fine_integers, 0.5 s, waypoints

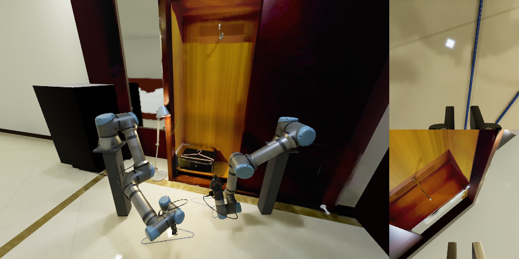R -19 -146 413, 43 20 88, -41 91 0, 17. L -252 155 106, 0 -19 -98, 98 20 -4, 18. Camera -946 57 1168, 93 -3 -35, -3 -100 2
-1891,-14602,41283,-1050,4891,4134,1658,-25190,15481,10558,18961,23360,-2233,1756

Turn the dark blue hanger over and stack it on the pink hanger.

-1903,-14595,41291,-1034,4890,4141,1709,-24807,21661,9351,20867,23473,-55,1709
